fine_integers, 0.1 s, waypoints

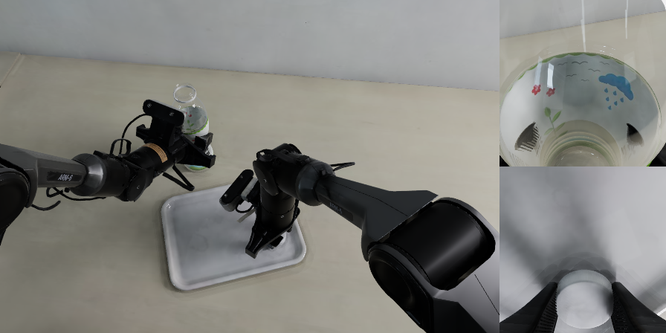R 290 -45 21, -3 -2 -100, 89 -46 -2, 39. L 457 138 95, 83 -29 -47, -34 -94 -1, 60. Camera -8 -33 702, 55 7 -83, 12 -99 0
29041,-4471,2112,26848,16249,-539,3873,45659,13797,9526,25191,-4467,15147,6036

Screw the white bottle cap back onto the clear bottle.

30038,-3342,10215,26910,16471,1362,0,44886,12594,11170,25020,-5383,15815,2080
